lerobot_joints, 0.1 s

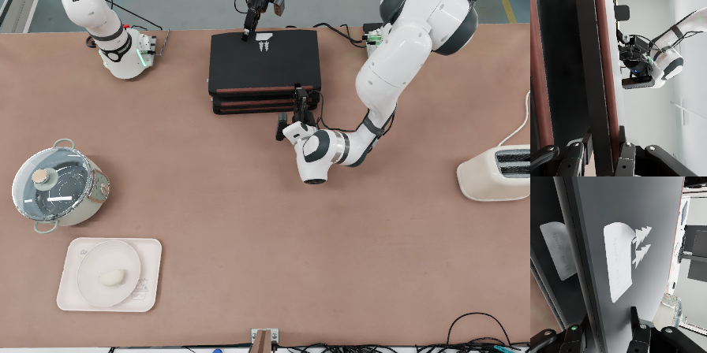R joints 107 40 8 -100 -38 85 58, -35 -55 110, 80 -37 -47, 49 -4 87, 42. L joints -24 53 -14 -98 -38 76 67, 195 129 116, -99 -12 -6, -7 8 99, 30. Camera 854 30 1052, -34 -1 -94, 1 100 -2
{"right_j1.pos": 107.2, "right_j2.pos": 39.6, "right_j3.pos": 7.6, "right_j4.pos": -100.0, "right_j5.pos": -38.3, "right_j6.pos": 84.9, "right_j7.pos": 57.9, "right_grip.pos": 48, "left_j1.pos": -24.4, "left_j2.pos": 52.6, "left_j3.pos": -14.4, "left_j4.pos": -98.3, "left_j5.pos": -37.8, "left_j6.pos": 76.2, "left_j7.pos": 67.0, "left_grip.pos": 34}

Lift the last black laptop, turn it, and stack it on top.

{"right_j1.pos": 106.8, "right_j2.pos": 43.0, "right_j3.pos": 7.3, "right_j4.pos": -96.5, "right_j5.pos": -38.1, "right_j6.pos": 81.0, "right_j7.pos": 54.9, "right_grip.pos": 7, "left_j1.pos": -24.3, "left_j2.pos": 51.0, "left_j3.pos": -14.1, "left_j4.pos": -100.2, "left_j5.pos": -38.8, "left_j6.pos": 76.9, "left_j7.pos": 66.9, "left_grip.pos": 0}
